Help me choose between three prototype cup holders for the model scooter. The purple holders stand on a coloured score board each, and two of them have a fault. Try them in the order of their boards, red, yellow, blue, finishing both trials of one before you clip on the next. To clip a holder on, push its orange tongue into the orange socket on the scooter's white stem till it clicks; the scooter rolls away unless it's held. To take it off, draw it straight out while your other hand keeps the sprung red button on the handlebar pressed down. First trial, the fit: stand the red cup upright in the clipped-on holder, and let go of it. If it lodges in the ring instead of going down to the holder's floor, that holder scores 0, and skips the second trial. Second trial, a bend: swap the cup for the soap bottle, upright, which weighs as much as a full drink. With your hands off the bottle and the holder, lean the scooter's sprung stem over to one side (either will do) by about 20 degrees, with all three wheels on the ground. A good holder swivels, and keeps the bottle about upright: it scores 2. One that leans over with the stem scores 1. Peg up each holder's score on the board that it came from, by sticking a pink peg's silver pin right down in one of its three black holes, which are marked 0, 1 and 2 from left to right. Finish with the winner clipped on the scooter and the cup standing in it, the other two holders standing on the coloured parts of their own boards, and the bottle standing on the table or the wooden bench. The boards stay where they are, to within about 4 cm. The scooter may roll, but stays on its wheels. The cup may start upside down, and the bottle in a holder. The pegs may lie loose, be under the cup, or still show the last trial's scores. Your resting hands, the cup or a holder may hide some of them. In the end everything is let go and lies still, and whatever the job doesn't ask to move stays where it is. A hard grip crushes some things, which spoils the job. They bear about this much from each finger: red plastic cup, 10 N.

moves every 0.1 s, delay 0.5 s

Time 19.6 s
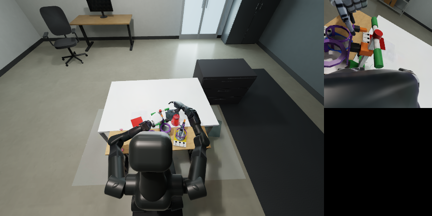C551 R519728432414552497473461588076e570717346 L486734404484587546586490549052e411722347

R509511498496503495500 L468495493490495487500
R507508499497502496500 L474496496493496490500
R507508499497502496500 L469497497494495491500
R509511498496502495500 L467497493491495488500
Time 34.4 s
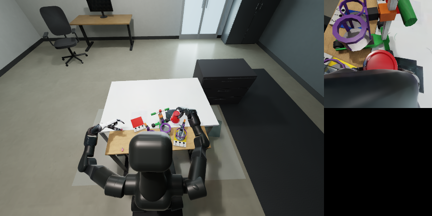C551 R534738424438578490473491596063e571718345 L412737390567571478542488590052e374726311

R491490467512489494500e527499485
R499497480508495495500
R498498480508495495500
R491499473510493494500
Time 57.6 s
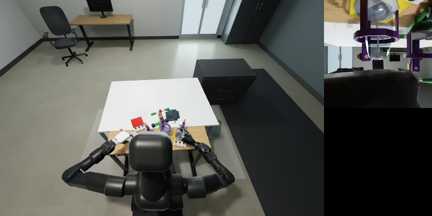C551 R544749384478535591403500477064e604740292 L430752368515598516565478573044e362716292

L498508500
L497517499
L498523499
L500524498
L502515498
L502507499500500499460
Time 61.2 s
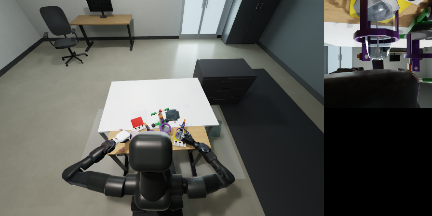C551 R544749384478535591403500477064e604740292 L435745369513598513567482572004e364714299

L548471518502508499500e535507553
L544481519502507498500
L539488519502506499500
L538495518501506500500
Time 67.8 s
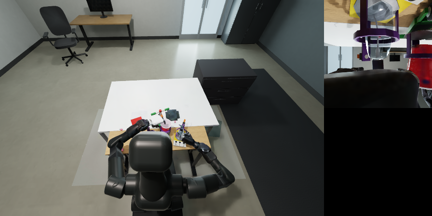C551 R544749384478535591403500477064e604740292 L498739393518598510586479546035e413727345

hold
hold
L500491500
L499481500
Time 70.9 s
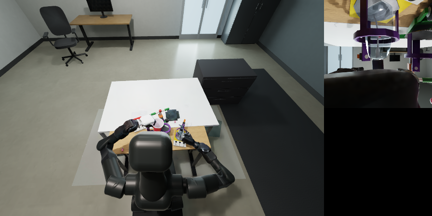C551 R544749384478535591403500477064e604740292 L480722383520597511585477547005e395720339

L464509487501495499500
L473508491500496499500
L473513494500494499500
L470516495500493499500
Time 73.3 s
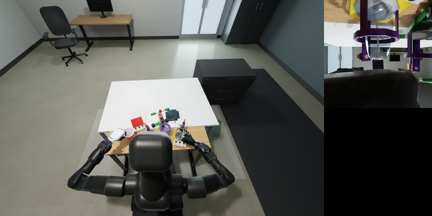C551 R544749384478535591403500477064e604740292 L419756375517596523551472581004e367730286

L501502500500500500529
L501501500500500500514
L501501500500500500508
hold
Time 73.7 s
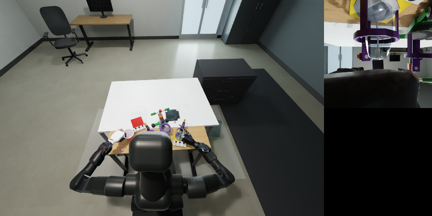C551 R544749384478535591403500477064e604740292 L418759375517596523550472582025e369732284

hold
hold
L500491500
L500481500
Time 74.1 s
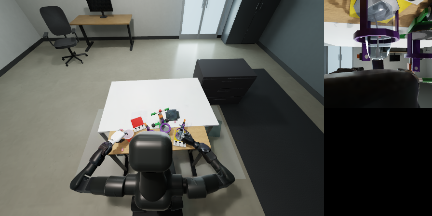C551 R544749384478535591403500477064e604740292 L418759375517596523550472582044e369732284

L500476500
L499474502
L499483501
L499492501
L499498500
hold
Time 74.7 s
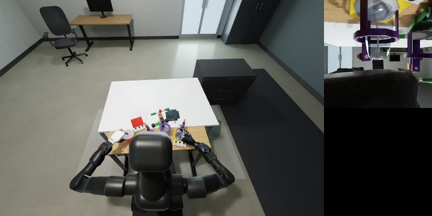C551 R544749384478535591403500477064e604740292 L419755375518596522550472582044e368731285

hold
R496499499500505500500 L498500497503502503500
R492498499500509500500 L497500494507504507500
R490501505500505501500 L496501489510507511500
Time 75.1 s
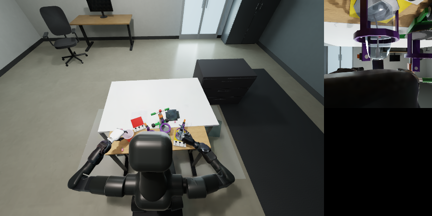C551 R544749384478535591403500477064e604741292 L419751375518596523550471581044e367729285

R492505514 L495503486511508513500
R496508522 L494504485512508513500
R495505523 L495505484512508513500
R495501515501499500460 L495506484512508514500
R496498506501499500460e492507504 L495506484512508514500e493482483
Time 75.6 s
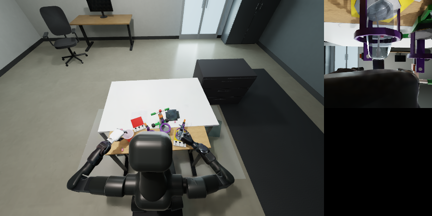C551 R542749384485535592401500484064e603742292 L418750374511595530557469576044e366728283

R497497501501499500461e494507499 L495506484512509513500e492480485
R498498500500500501479 L495508483511509514500
R499498500501500501480 L495512484510508514500
R499498500501499501481 L495514485511507514500
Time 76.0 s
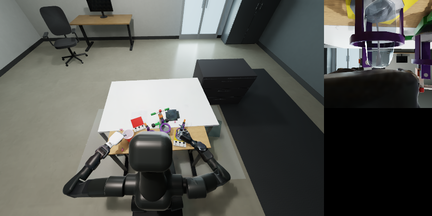C551 R542753391487536592401500486041e600745296 L415751369497588548570468563044e364725276

R499498500501499500481 L496516486511507513500
L496519487511507512500e502501489
L498524487511507512500e504506490
L498528487511508513500
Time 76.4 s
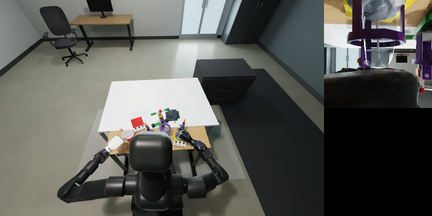C551 R542753392486536592401500485024e598746297 L414753364488575565584472547044e363721270

L500532488511508513500
L500534489511507512500
R500491500 L501535490511507512500
R501483500 L500536490510507512500
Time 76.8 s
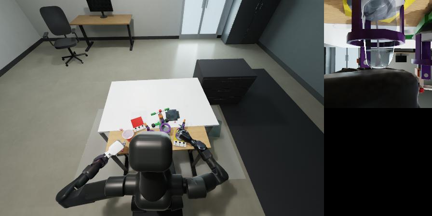C551 R542753392486536592401500485024e598746297 L412758360483558580593482533044e364723266

R501472500 L501523494505504506500
R504463502 L501510497e510514493
R503471502 Le508510493
R502474502
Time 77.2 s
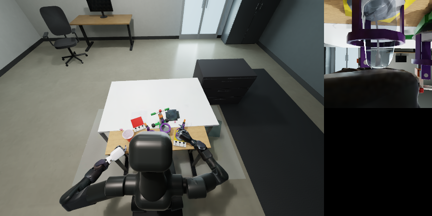C551 R541752392485536592401501484024e598745297 L412769357483539591598496520044e367729263

R502477502 L501502498
R502475502 L501502498
R503477503
R502485502 Le506507495
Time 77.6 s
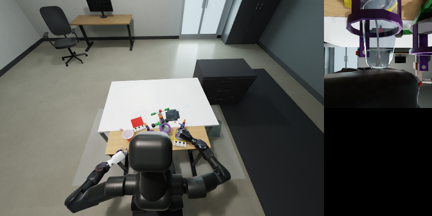C551 R541743391485537592401500483024e601742298 L411775355484533593598500517044e371734261

R502487502 Le506507495
R502488502
R502486502
R502486502
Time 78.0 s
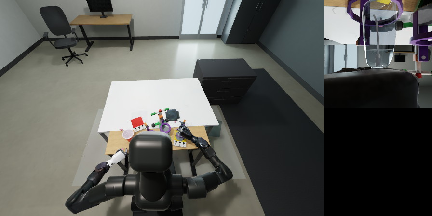C551 R541736391485537592401501483024e603739299 L412775355484534593599500517044e372736260

R502487502
R502487502e507487504
R502490502e507487504
R502492502
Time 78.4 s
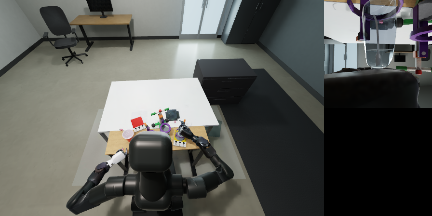C551 R541734391485537592401501483024e604737299 L412775355484534593599500517044e372737259

R502494502
R501495502
R501496501
R501496501
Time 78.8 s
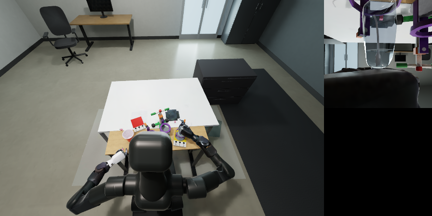C551 R541731391485537592401500483024e605735300 L412775355484534593599500517044e373737259

R501497501
hold
hold
hold
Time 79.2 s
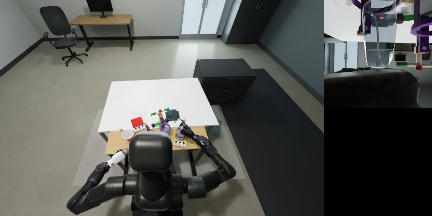C551 R542730391485536592401501484024e606734300 L412775355484534593599500517044e373737259

hold
R513498497500504500490
R525496493500507500490
R535496491500508499490
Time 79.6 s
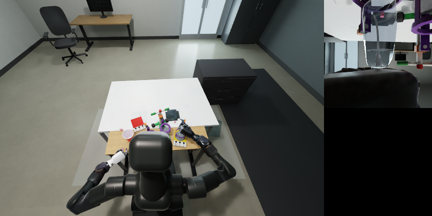C551 R542729392486536592401501485024e607733299 L412775355484534593599500517044e373737259

R539500491499509499490
R538502492499509499490
R535511498499508498490
R534520504499507498490
R531523507499506499490
R527526510499505499490
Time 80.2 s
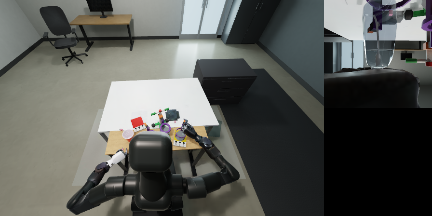C551 R552727389494535594400500494024e610731294 L412775355484534593599500517044e373737259

R523528512499503500490
R520529513499503501490
R519531513499503500490
R518531514499502500490
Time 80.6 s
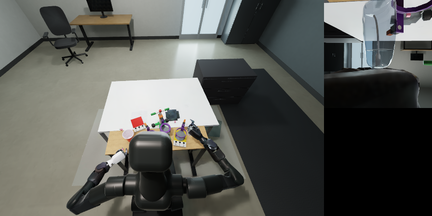C551 R567733390505535594400502505024e612730289 L412775355484534593599500517044e373737259

R512523511
R504520506
R498520502e486519501
R497521500e485520499
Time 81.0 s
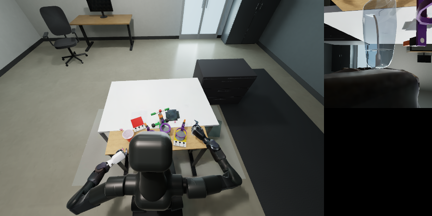C551 R575741394509535593400502509024e610733289 L412775355484534593599500517044e373737259

R498518500
R498512499499501501540
R499506499500501501540
R499503498500500501529
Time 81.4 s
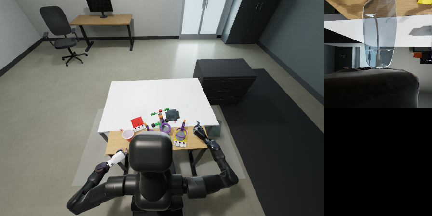C551 R578750397510535593401503509024e606738291 L412775355484534593599500517044e373737259

R499506498498500500509
R499507498
R499506498
R499506499
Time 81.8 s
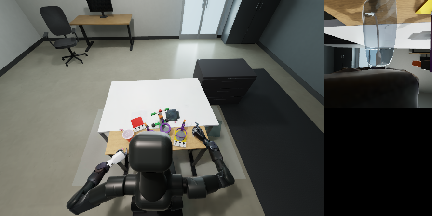C551 R578752398510534594401502510051e604741291 L412775355484534593599500517044e373737259

R499504500
R497499490
R496494483
R496493480
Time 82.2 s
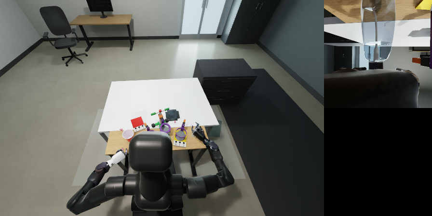C551 R578752398510534594401502510057e604742291 L412775355484534593599500517044e373737259

R500497486e502502485
R501490485e504499484
R500481482
R498487486
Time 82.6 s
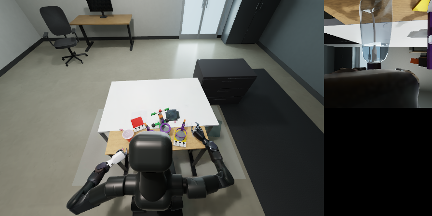C551 R576751395510534593400501510057e604742289 L412775355484534593599500517044e373737259

R502496493
R503501498
R502501499
hold
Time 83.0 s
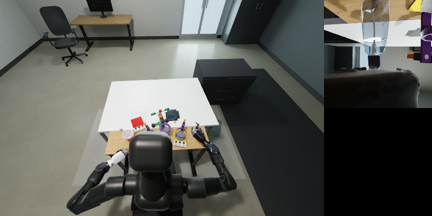C551 R574745389509534593400501510057e606741284 L412775355484534593599500517044e373737259

R502500500
hold
hold
hold
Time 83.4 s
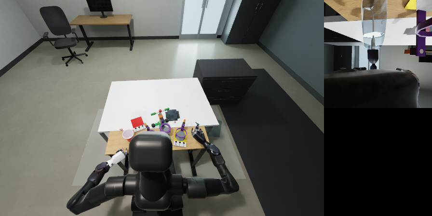C551 R575745388510535593400502510057e607740282 L412775355484534593599500517045e373737259

hold
L498506497500498500500
L496513494500497500500
L495515499
L496514506
L496512510
L497509512e509515508
L498506508e509512504
L499502504501499500460
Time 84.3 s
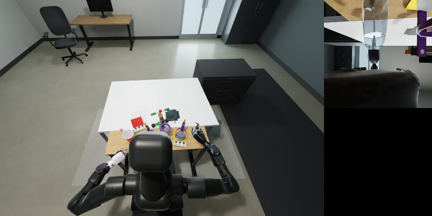C551 R575745388510535593400502510057e607740282 L410780354482535592598500519045e375739259

L499501501500499500460
L499502501500499500482
hold
hold
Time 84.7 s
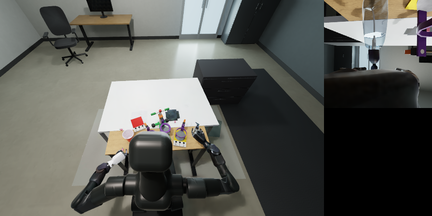C551 R575745388510535593400502510057e607740282 L410783357482533593598500519036e377742260

hold
L498489500
L498478499
L499481500
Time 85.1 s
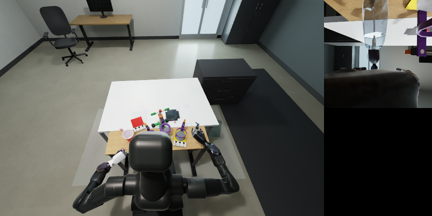C551 R575745388510535593400502510057e607740282 L410783357482533593598500519013e377743260

L499491500
L500498500
hold
L501498500
L501498500
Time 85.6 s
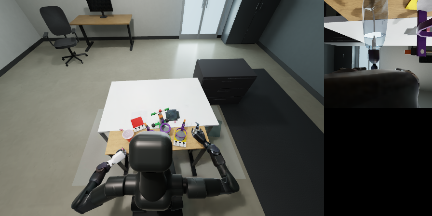C551 R575745388510535593400502510057e607740282 L410778357482533593598500519013e376742259

hold
hold
hold
R489497504496501501460 L500486504497499498500
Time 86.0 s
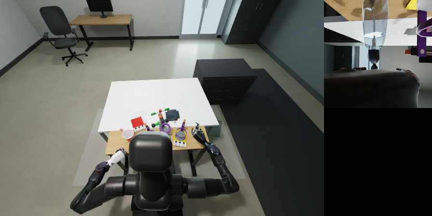C551 R575745388510535593400502510057e607740282 L409778357482533593598500519013e376741259

R478493509492503503460 L501472508495497496500
R472488509494501503465 L500461511496497496500
R471486509496500503482 L500459512496497496500
R474489509495501503500 L501460512495497496500
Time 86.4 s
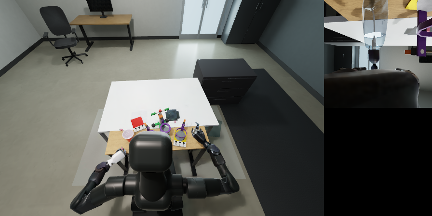C551 R575746388511537592401502511049e607739283 L410778357481535592598499520013e374739260

R481492506497500502500e502492515 L501473509e484477512
R481491506498500502500e503489517 L501473510498499498500e483474515
R482491508496501501500 L501470511494497496500
R477487509495501502500 L502461514494497495500
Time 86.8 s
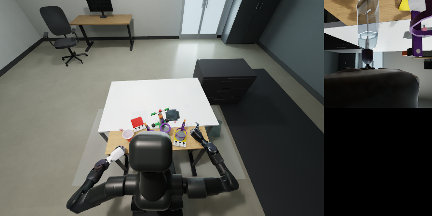C551 R568744391514547587401500516000e607739286 L410765360479545587596494526013e370734261

R483489507 L502472511
R477489508497500502500e500485524 L502476516496497496500e488474523
R471491511492503503500e498482533 L504476522490494491500e487471532
R466482514493502503500 L506475529490493491500
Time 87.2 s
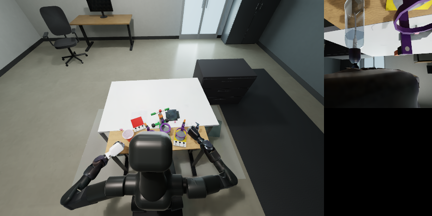C551 R562742394515554583402497519000e607737292 L410755364478554582594490532013e365726266

R464475516494502503500 L508478532491493491500
R461479515493502504500e483486543 L510488531490493490500e501495539
R459480515493501505500e482482544 L510493532490493489500e502495540
R462477516494501504500 L508497533489492490500
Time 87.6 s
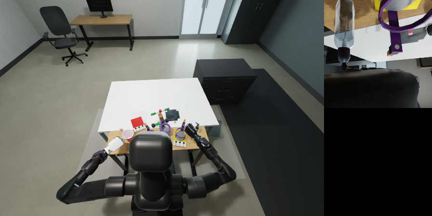C551 R555742396516562577403496523000e605734300 L411748369479564574591485539013e362720274

R462476517494502504500 L508498534489491489500
R460481516493502504500 L511500534490492488500
R459482515493502505500e473476540 L512502534490492488500e512505537
R459483515492502505500e474470538 L511502534489492488500e513502537
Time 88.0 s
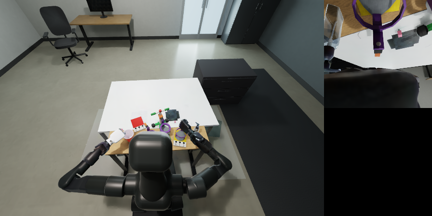C551 R544738402516573566405495529000e600730314 L415745379482579559584481551013e362717287

R464479517493503503500 L509502533489492489500
R464476517494503504500 L510502533489491489500
R460480515493502505500e467473531 L511504532488491488500
R459483514492502505500e466470529 L512507530488491488500
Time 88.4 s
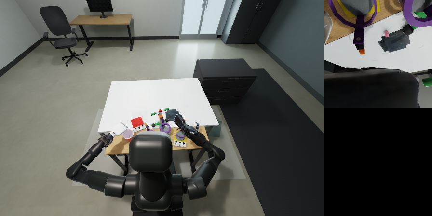C551 R532733407514582556407492535000e592725328 L418747390489591541574480564013e366719301

R463481516492503503500 L512510529488491488500
R463480516492504504500 L513516523488491488500
R461482514492503504500 L514521520488491488500
R462484512493502504500e462474517 L513526513489492489500
